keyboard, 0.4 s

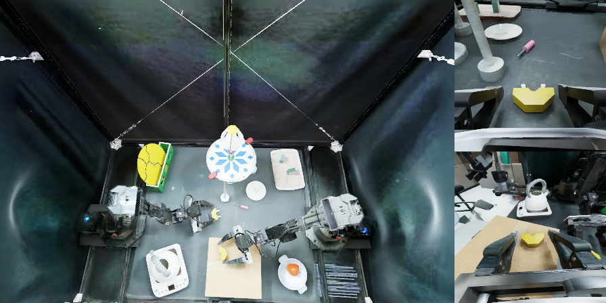R -9 1130 82, -90 31 -30, -32 1 95, 67. L -53 1219 264, 91 38 19, 20 0 -98, 66. Camera 1250, 1 90 43, 100 -1 0

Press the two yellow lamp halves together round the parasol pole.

R> d2 f4 w1 q1 L> d2 f3 s1
